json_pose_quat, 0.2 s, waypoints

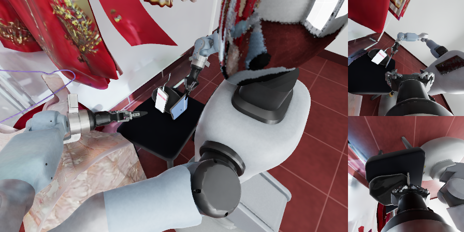R 340 -285 505, -6 70 -71, -96 15 22, 9. L 335 52 744, -43 -83 -37, -75 10 66, 102. Camera -5 327 1297, 33 -48 -81, -83 -56 -1
{"right": {"position": [0.340, -0.285, 0.505], "rotation": [0.208, -0.570, 0.729, 0.317], "gripper": 0.009}, "left": {"position": [0.335, 0.052, 0.744], "rotation": [0.557, 0.666, -0.489, 0.086], "gripper": 0.102}}

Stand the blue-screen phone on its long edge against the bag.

{"right": {"position": [0.340, -0.285, 0.502], "gripper": 0.000}, "left": {"position": [0.335, 0.052, 0.743], "rotation": [0.556, 0.666, -0.489, 0.086], "gripper": 0.104}}
